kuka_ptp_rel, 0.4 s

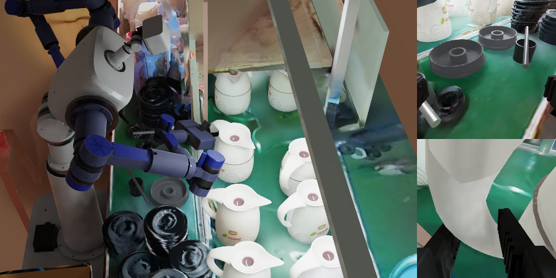R joints 17 98 -17 -95 -4 73 90, 409 93 120, 73 51 -45, 58 -82 1, 23. L joints 112 66 -44 -120 -11 -17 46, 29 146 126, 64 -70 -31, -74 -67 0, 81. Camera 271 -1568 1774, 5 70 -71, 100 -7 0

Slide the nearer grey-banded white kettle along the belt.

R: PTP_REL {A1 1.34, A2 -2.50, A3 -1.12, A4 -2.65, A5 -0.09, A6 -3.23, A7 -0.37}
R: GRIP(0.0)
L: GRIP(81.6)
